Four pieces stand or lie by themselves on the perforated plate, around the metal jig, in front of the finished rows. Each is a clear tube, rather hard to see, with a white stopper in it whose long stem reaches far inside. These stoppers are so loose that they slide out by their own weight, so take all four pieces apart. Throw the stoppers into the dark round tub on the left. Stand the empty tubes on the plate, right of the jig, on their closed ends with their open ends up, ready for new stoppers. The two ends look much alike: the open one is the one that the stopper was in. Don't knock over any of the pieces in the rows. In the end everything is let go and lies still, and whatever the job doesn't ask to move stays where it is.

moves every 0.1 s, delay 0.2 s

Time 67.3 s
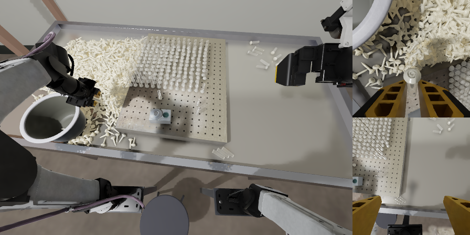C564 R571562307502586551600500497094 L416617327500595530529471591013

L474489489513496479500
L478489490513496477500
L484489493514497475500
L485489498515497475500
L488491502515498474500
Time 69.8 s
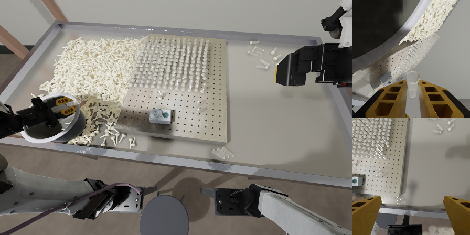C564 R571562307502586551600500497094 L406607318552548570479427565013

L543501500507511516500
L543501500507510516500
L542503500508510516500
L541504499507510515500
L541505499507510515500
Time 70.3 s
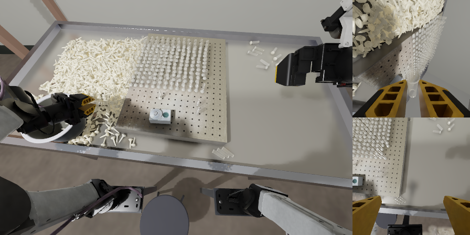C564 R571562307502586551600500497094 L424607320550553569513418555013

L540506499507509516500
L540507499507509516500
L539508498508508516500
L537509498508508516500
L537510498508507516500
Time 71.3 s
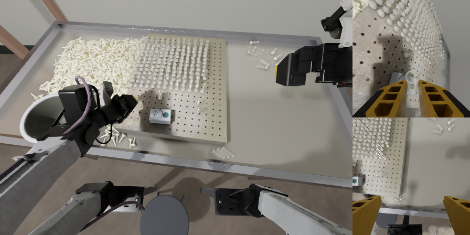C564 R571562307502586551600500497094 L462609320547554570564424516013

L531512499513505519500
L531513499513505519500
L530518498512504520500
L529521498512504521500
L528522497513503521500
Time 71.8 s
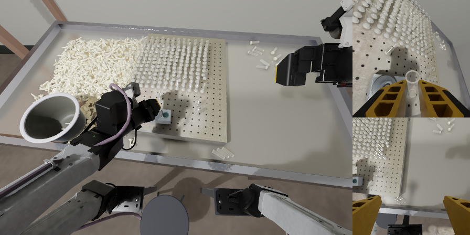C564 R571562307502586551600500497094 L481610318547548574577437492013

L528522497513503521500
L528524496513503521500
L527524497514503521500
L527525496514503522500
L527525496514503522500
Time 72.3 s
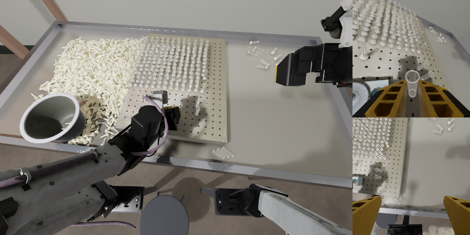C564 R571562307502586551600500497094 L499614316546540579586456472013

L529524496516504521500
L530519499516503519500
L524516501513502517500
L519514502511501514500
L515513502510501512500
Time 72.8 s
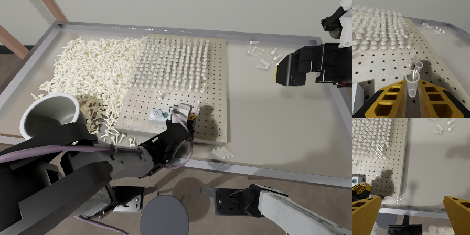C564 R571562307502586551600500497094 L513622312545534582589481459013

L514515501509502511500
L512515501507502510500
L508515502504501508500
L505514502503500506500
L503514503502500504500
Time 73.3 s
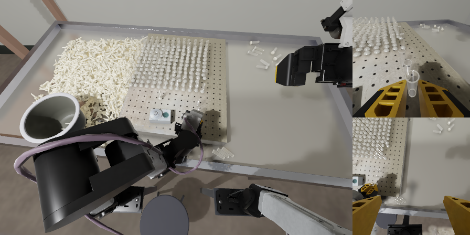C564 R571562307502586551600500497094 L519625312544529585589495455013

L502514502501500504500
L502515502500501503500
L502514502
L503513502500501503500
L502511501500501503500
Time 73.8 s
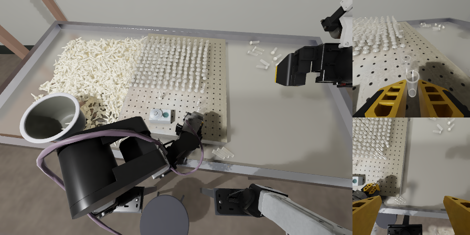C564 R571562307502586551600500497094 L519628312543528586589498455013

L503507502
L502507502
L502507502500501503500
L502507502500501503500
L502506501
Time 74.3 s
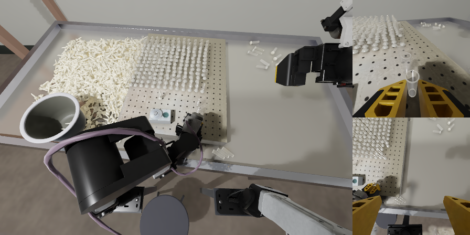C564 R571562307502586551600500497094 L519630312543528586589498455013

L501504501
L500503500
L499503500
L500503499
L500503499
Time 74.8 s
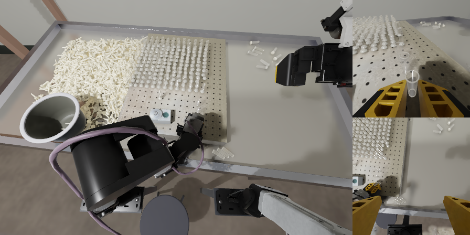C564 R571562307502586551600500497094 L520630312543528586589500455013

L500503499
L499503500
L499503499
L499503499
L499503499
L499502499
L500504500
L500505500
L500505500
L499505499
L499505499
L498505499
L498505499
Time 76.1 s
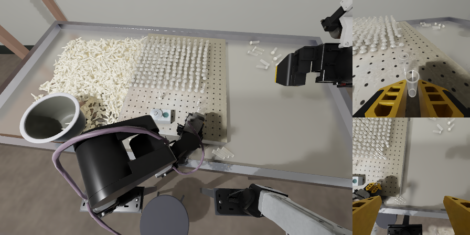C564 R571562307502586551600500497094 L521630313543527586589499455013

L498505499
L499505499
L499504499
L498504499
L498504499
L498504499
L499504499
L499503499
L499503499
L499503499
L499503499
L499503499
L499503499
L499503499
L499503499
L499503499
L498503499
L499503499499500501523
L499503499499500501523
L501495500500500498512
L504485503503499495500
L503485503503499495500
L503486503502499496500
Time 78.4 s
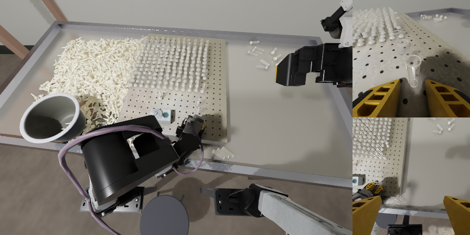C564 R571562307502586551600500497094 L519635312543533584589502454035

L501480498502499496500
L499474493502500496500
L495465487502499496500
L493461482502499497500
L488460488501501504500
L485463495501503511500
L486470504501505515500
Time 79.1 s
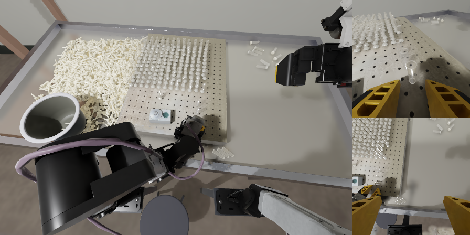C564 R571562307502586551600500497094 L517628307543535583588503453035

L489477509501508517500
L493481514500509518500
L498479516500511517500
L500477517501512517500
L499479517501512518500
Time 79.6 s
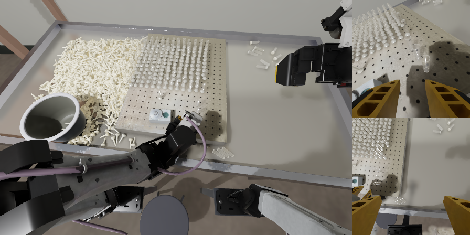C564 R571562307502586551600500497094 L509623307537552577581523446035

L498480517500513518500
L498480518500513518500
L498479519501513518500
L498480519501513518500
L496483520500513519500
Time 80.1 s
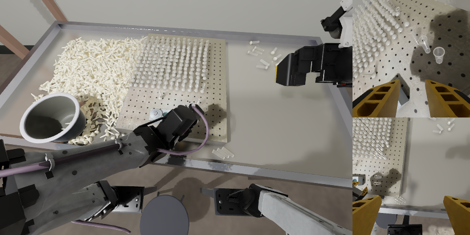C564 R571562307502586551600500497094 L505622312528568568564539434035

L494487520499513520500
L494491520498513521500
L493493520497513521500
L493493520497512521500
L492492521497512521500
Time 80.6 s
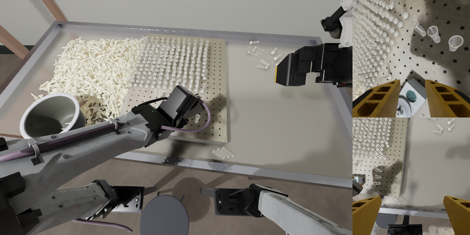C564 R571562307502586551600500497094 L501619317517578560542549424035

L492492521497513521500
L490492522498512521500
L488492523498512522500
L487493523498512522500
L486493524498512522500
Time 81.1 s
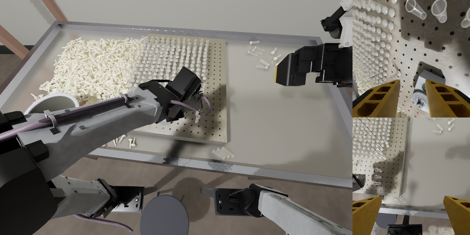C564 R571562307502586551600500497094 L497618322502587550515549414035

L486493523497511523500
L485493523497511524500
L485493523497511523500
L484493524497512523500
L484494524497512523500
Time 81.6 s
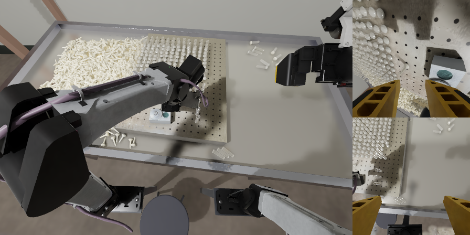C564 R571562307502586551600500497094 L492617328484589543489541410035

L484495524496512524500
L484496523496511525500
L484497524496511524500
L483497524496511524500
L482499523495511524500
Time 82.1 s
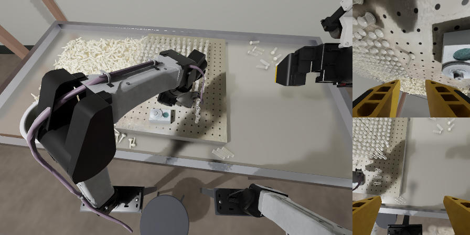C564 R571562307502586551600500497094 L487617334465585539466527410035

L483500521495510523500
L486500517497508518500
L489500514498506514500
L490501512499504511500
L491503511499503510500
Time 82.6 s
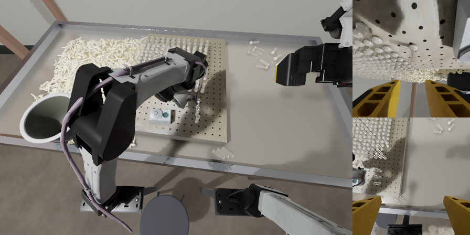C564 R571562307502586551600500497094 L482619340450578538451510414035

L491505510499503510500
L491505509499503510500
L492504509499503509500
L493501508499502507500
L494500508500501505500
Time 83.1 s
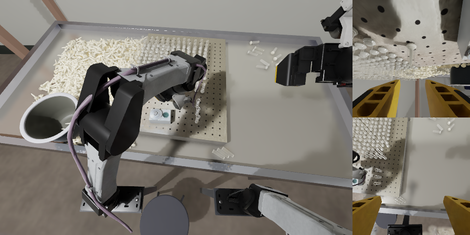C564 R571562307502586551600500497094 L480621341444574538446503416035

L496499508501501504500
L496498507501500503500
L496498506501500503500
L497499507
L497499505
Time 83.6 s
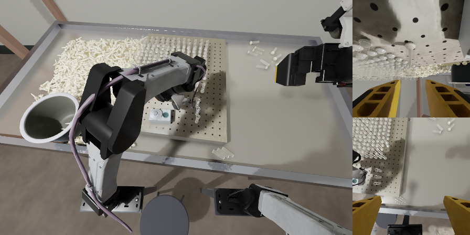C564 R571562307502586551600500497094 L480621342442572538445501416035

L498500503
hold
hold
hold
hold
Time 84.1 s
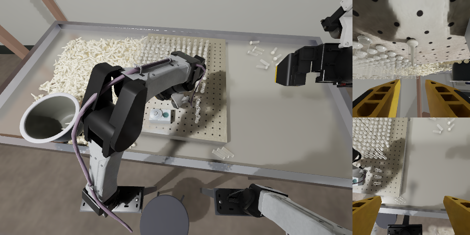C564 R571562307502586551600500497094 L479621343441571539445500416035

hold
L498506499
L497511499
L496513497
L496515496
L497515496
L497515496
L497515496
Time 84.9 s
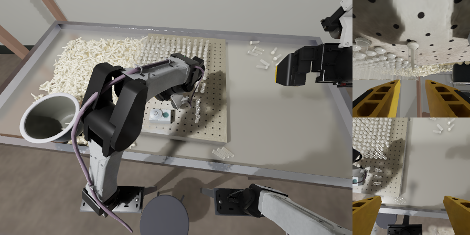C564 R571562307502586551600500497094 L479623344441571539445501416035

L498515496
L498512497
L499508497
L499506497
L499505498
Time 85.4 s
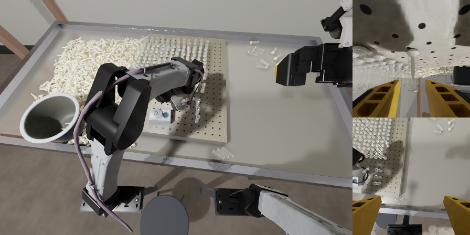C564 R571562307502586551600500497094 L479626344441570539445500416035

L499504498
L499504498
L499504498
L499503498
L499504498
L499504498
L499503498
L500502498
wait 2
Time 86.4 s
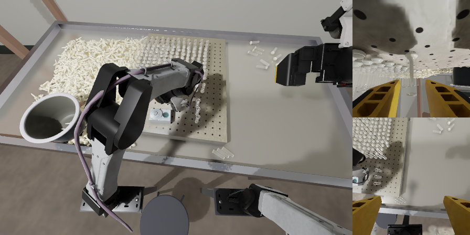C564 R571562307502586551600500497094 L478628343440570538445499416035

hold
L501500500499500500473
L501500500499500500473
L501500500500500500489
hold
hold
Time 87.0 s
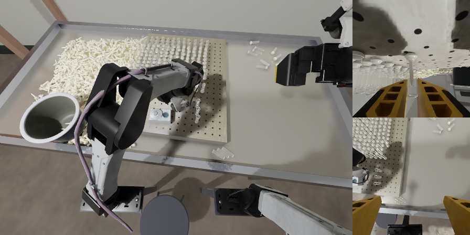C564 R571562307502586551600500497094 L478628343440570538445499416012

hold
L502492502499500497500
L502485504499500495500
L498487504497496491500
L493491502495492488500
L491493501495489486500
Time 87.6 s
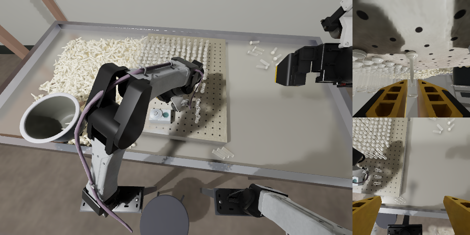C564 R571562307502586551600500497094 L478627343441572537445498416012

L493495501496489486500
L496496500497489486500
L497498499496489486500
L496498498496489486500
L495498498497488485500
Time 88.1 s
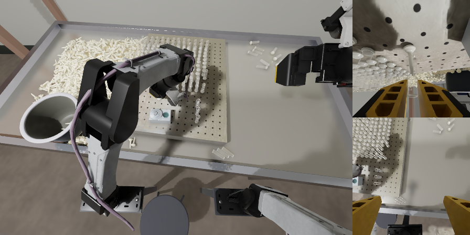C564 R571562307502586551600500497094 L474625344447582524456498410012

L495499497497488485500
L496497497497488484500
L496497496498489484500
L496496495499489484500
L497495495499490484500
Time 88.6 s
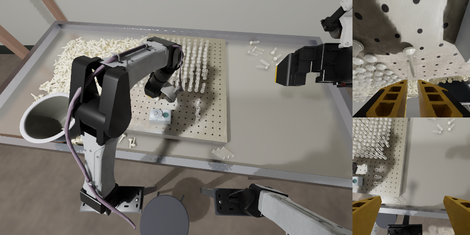C564 R571562307502586551600500497094 L470627343458590511469497405012

L496494492498490483500
L496495493499490483500
L497495492499491483500
L497495493499492483500
L497495493499492483500
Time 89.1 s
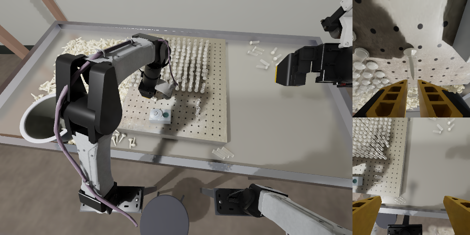C564 R571562307502586551600500497094 L466628342472596503480497402012

L497496493499492479500
L497497492499493476500
L499499493498495473500
L502501493498498472500
L506504493499500472500
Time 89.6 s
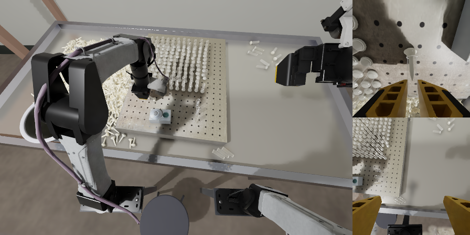C564 R571562307502586551600500497094 L463630341495600499492499400012

L509506493499502471500
L511503493499503479500
L514504492499503478500
L514505493499503476500
L512503494499503480500
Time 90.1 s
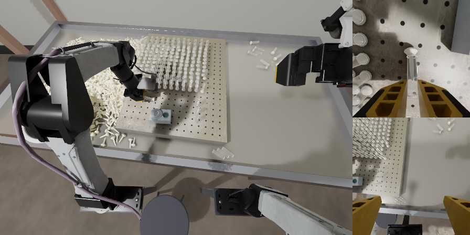C564 R571562307502586551600500497094 L461633340524597498496499400012

L510503495499502479500
L511504496499502478500
L510503496499502479500
L510503497499502479500
L511503498500502479500
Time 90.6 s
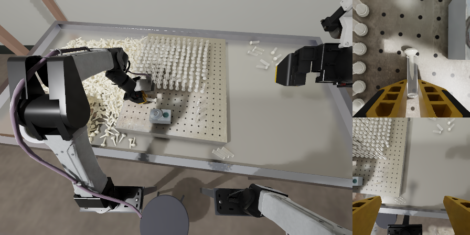C564 R571562307502586551600500497094 L463635340545589497495499400012

L511502499500502479500
L509499500500502480500
L508498500501502486500
L507496501502502491500
L506497501501502495500
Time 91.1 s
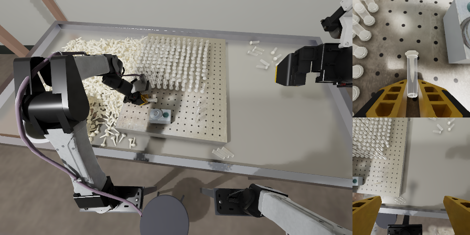C564 R571562307502586551600500497094 L464637340563577496495498400012

L505497501501501496500
L505497501501501496500
L504497501501501497500
L504497501501500497500
L503497501
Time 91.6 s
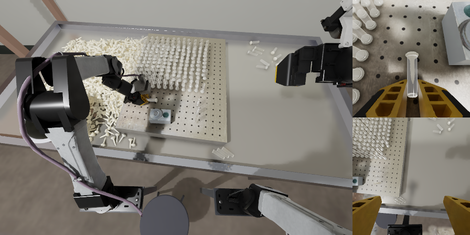C564 R571562307502586551600500497094 L465637340566575495494499400012

L502497501
L502497500
L501498500
hold
hold
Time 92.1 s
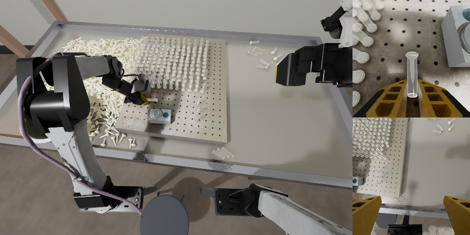C564 R571562307502586551600500497094 L466637340568573495494500400012

hold
L500499499500500500524
L500499499500500500524
L500499499500500500512
hold
